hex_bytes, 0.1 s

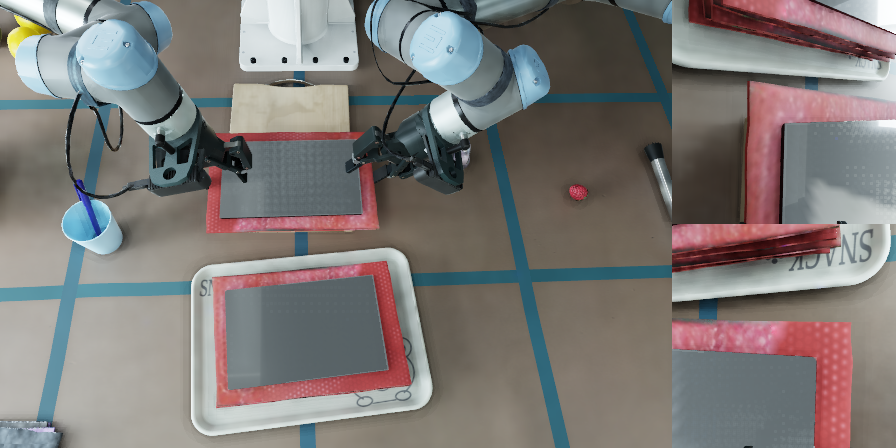R -157 721 408, 26 97 2, -96 26 -6, 66. L 80 710 424, -64 77 -4, -77 -64 -5, 61. Camera 799, 4 91 41, 100 -5 0

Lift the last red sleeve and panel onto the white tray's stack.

84A7F67F37F77FA7F64108478067F180080080050A
